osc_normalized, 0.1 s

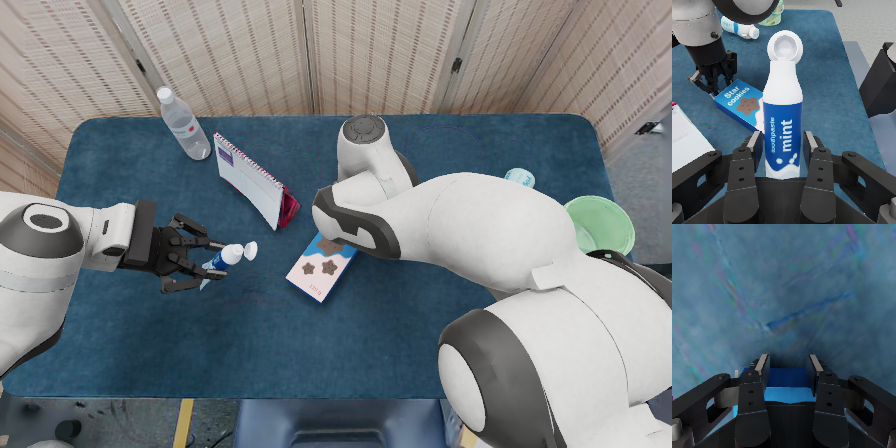R 613 -44 32, 0 -1 -100, -52 -85 1, 36. L 433 213 224, 3 -77 -64, -100 -4 0, 37. Camera 223 -8 896, 38 2 -92, 1 -100 -2

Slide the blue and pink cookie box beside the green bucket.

[-0.060, 0.042, 0.002, 0.003, 0.006, 0.016, 0.16, 0.000, 0.000, 0.000, 0.000, 0.000, 0.000, 1.00]
